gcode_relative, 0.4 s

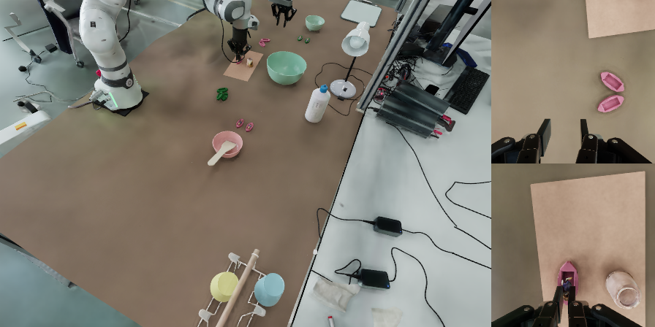R 297 10 30, 0 -1 -100, 100 7 -1, 11. L 418 279 132, 0 0 -100, -100 -2 0, 37. Camera 861 -1142 883, -21 53 -82, 89 45 6

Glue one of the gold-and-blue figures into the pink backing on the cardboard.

T1 G91 G1 X0.0 Y0.2 Z0.0 A0.0 B0.0 C0.0 S0.4
T2 G91 G1 X0.0 Y0.0 Z0.0 A0.0 B0.0 C0.0 S36.5
